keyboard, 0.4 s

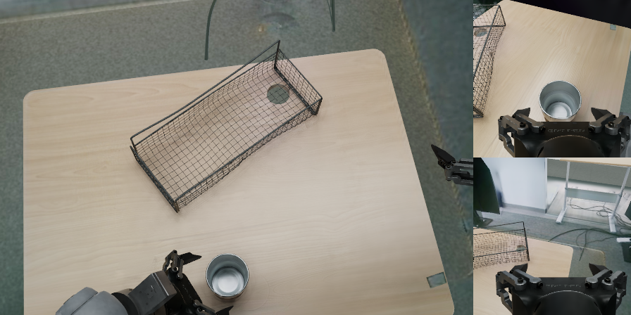R 352 836 374, -31 57 76, 92 -2 39, 102. L -34 1030 175, 54 76 35, 55 0 -84, 102. Camera 1117, 0 93 37, 100 0 0

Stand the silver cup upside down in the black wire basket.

L> d8 f14 w5
